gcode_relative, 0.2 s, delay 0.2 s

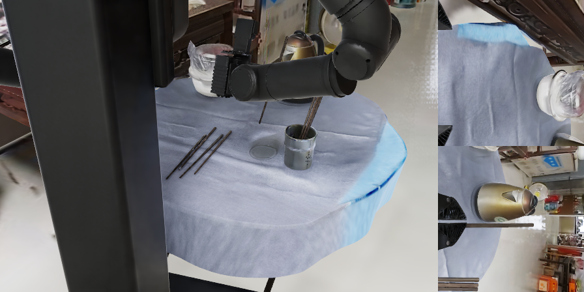R 356 -186 231, 92 -21 -33, -22 -98 3, 4. L 256 231 127, 80 -10 -60, -15 -99 -3, 108. Camera -816 -412 729, 81 26 -52, 31 -95 0

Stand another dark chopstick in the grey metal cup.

T1 G91 G1 X-2.5 Y-27.7 Z5.4 A-0.7 B-4.5 C-0.9 S0.0
